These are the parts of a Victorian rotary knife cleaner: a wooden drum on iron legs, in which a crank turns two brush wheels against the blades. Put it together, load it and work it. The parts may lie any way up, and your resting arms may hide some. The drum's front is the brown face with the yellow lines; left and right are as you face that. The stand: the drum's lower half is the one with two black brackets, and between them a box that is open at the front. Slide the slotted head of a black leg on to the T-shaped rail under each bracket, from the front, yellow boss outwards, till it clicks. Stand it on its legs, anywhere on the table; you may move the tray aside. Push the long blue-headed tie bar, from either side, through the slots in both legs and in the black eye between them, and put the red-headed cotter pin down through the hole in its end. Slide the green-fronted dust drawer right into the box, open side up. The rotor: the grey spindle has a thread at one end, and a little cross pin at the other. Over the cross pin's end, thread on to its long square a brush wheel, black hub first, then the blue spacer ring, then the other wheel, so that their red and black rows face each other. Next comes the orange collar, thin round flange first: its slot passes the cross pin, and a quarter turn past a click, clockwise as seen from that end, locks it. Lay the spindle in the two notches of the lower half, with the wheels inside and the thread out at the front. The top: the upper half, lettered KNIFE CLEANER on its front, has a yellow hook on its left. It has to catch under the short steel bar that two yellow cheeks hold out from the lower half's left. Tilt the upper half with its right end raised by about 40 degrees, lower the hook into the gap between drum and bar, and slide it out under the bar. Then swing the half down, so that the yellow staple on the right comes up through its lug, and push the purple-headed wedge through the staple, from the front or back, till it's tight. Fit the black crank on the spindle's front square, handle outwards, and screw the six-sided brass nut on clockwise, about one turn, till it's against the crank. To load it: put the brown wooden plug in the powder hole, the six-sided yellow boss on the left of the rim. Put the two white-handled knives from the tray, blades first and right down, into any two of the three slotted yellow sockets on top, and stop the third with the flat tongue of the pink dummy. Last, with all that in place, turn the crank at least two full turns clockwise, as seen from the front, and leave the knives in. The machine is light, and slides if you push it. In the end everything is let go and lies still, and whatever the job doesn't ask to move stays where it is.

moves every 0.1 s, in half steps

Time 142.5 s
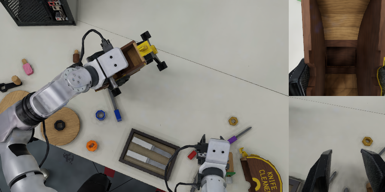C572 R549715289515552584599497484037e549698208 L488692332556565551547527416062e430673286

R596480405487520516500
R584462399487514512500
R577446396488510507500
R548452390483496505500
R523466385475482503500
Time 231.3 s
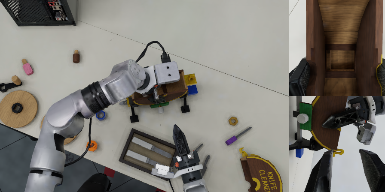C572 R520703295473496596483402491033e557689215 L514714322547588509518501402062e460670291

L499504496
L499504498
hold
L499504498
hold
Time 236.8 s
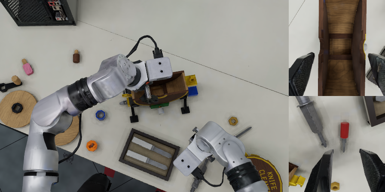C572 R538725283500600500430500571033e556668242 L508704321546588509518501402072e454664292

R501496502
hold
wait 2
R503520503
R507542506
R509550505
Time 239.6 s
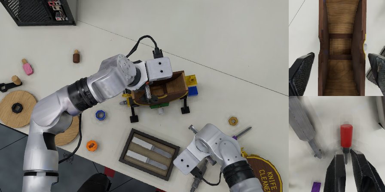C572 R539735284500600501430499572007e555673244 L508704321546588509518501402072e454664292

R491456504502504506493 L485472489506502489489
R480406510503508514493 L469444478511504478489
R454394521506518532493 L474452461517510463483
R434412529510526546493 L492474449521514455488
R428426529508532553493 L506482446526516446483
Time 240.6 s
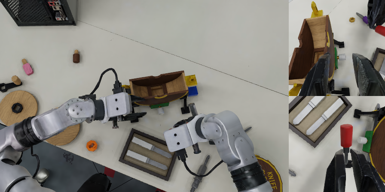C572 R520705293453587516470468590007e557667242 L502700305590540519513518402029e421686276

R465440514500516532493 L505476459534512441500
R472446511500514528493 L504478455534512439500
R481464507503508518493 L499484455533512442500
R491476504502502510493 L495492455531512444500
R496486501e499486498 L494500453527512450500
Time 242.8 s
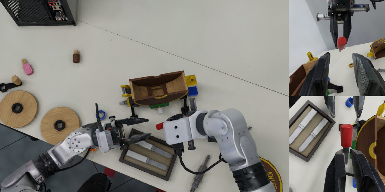C572 R515697295442579519482464592007e557664242 L506696292596477513521537410029e425707258

L544490502500496506500
L534496504
L526500505
L521500504
L519500503
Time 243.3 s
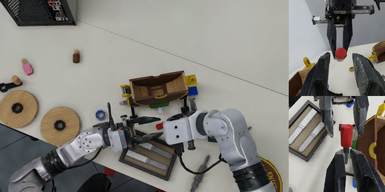C572 R515697295442579519482464592007e557664242 L512694292596478514522537410029e429708260

L510502504
L506504504
L502502506501498502470
L501502504501498502470
L503502503501500502485
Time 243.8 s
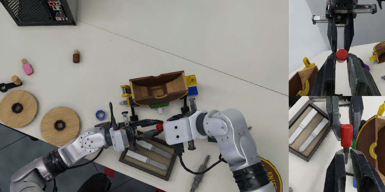C572 R515697295442579519481465592007e557664242 L513694292596478515522537410013e430708261

L503502501501500504487
L503502501501500502487
L501502502501500502487
hold
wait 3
R498500501500500500520
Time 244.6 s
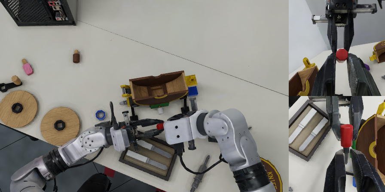C572 R515697295442579519482464592010e557664241 L513694293597479514522537410013e430708261

R498500501502500499520
R507488497500500500514
R519478493
R527468491
R529466493
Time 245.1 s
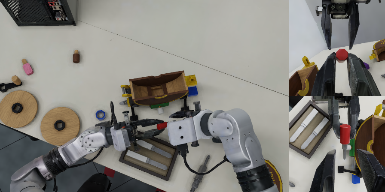C572 R518693294442579519481464591026e557662240 L513695293597480514521538410013e430708261

R527466491
R527466491
R519478494
R512488497
R506496500
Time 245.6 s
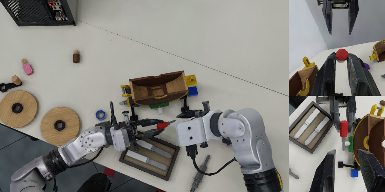C572 R521689293442579519481464591026e558661239 L513695293597479514522538410013e430708261

R506498500
R507498501
R506498500
R504500500
hold
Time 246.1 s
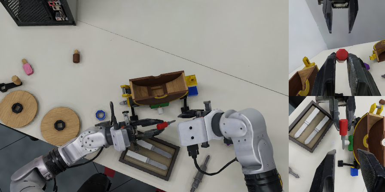C572 R522688293442579519482464592026e558660239 L513695293597479514522538410013e428707261

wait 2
L449508497498500505490
L397518496496502510490
L368510510490504523490
L370492524486504529490
L393480545482504540490
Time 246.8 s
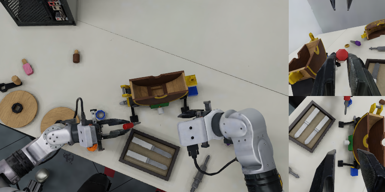C572 R522688293442579519482464592026e558660239 L490700294599501513512534407014e413693258

L414476558477504546490
L433476568474502549490
L437480573473500552490
L444484576472498552490
L446494576470496555490
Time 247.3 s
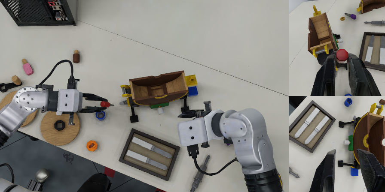C572 R522688293442579519482464592026e558660239 L478694307591540503494521402014e410673267

L467530569467494557490
L483560565467494558490
L512586545474492547490
L528594532481490533490
L535580518490492519490
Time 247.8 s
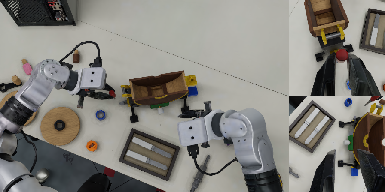C572 R522688293442579519482464592026e558660239 L482706315575566492488501401014e422676280

L535558518496494510490
L528540515500494506490
L525528514501494504490
L512512514503494501490
L503502514503494501490
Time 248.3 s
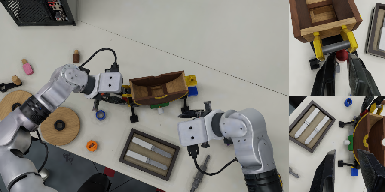C572 R522688293442579519482464592026e558660239 L489715316572568491489499401014e427681283

L497494514502494499490
L498492512
L498492512
L498492512
L498492512
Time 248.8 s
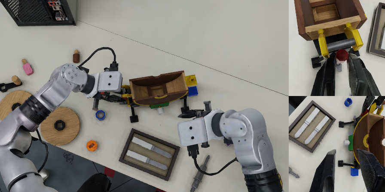C572 R522688293442579519482464592026e558660239 L488714317572569492491499400014e427681283

L500494506
L500496504
hold
hold
hold
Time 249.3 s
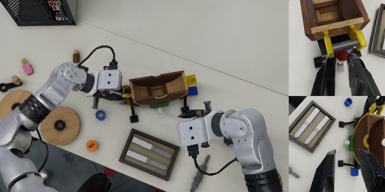C572 R522688293442579519482464592026e558660239 L488714317573568493491500400014e428681283

hold
L499504498501502502490
L499510498
L497514499
L497516497499504503490
L496520495
L496522495
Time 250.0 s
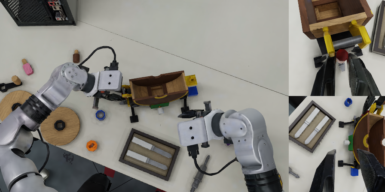C572 R522688293442579519482464592026e558660239 L488716318572569493490500401014e428681283

L497520497
L497522497
L497522497
L497522497
L497522497
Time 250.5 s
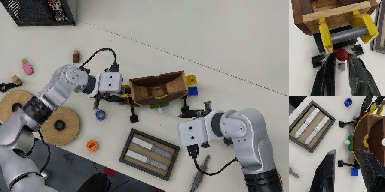C572 R522688293442579519482464592026e558660239 L488718317572569492489500401014e429682283

L497522497
L497522497
L497520497
L497522499
L497522499
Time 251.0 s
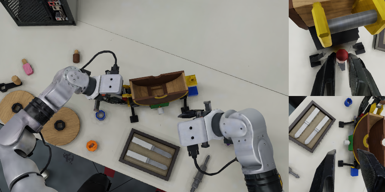C572 R522688293442579519482464592026e558660239 L488722317572569492489500401014e429684283

L497518497
L497510497
L497508497
L497508497
L497508497
L497508497
L497506499
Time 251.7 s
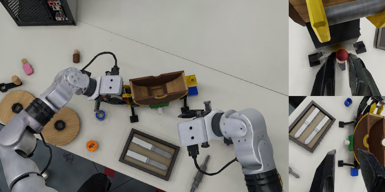C572 R522688293442579519482464592026e558660239 L488723317572569492489500401014e429685283

L497504499
L497504499
L497504499
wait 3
L497502499500500500514
L497502499500500500511
L500500500500500500508
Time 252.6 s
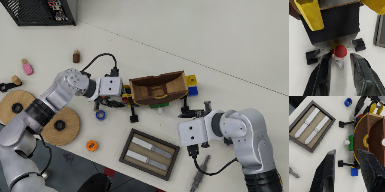C572 R522688293442579519482464592026e558660239 L487725317571570491489499401024e429685283

L503492503
L503492503
L503492503
L493482503
L482474503
L477468501
L478468498
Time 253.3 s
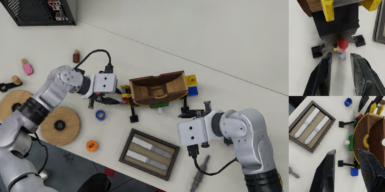C572 R522688293442579519482464592026e558660239 L483721318571570493490500401024e427683282

L476468499
L476468499
L486480497
L497490497
L503496497
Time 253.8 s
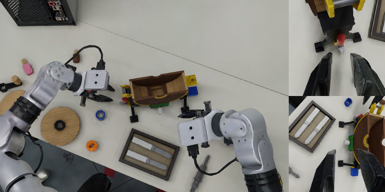C572 R522688293442579519482464592026e558660239 L480716318571570493489500401024e424680281

hold
hold
R502522488504506520500
R505544474506514541500
R497548465508518557500
R487536468513518559500
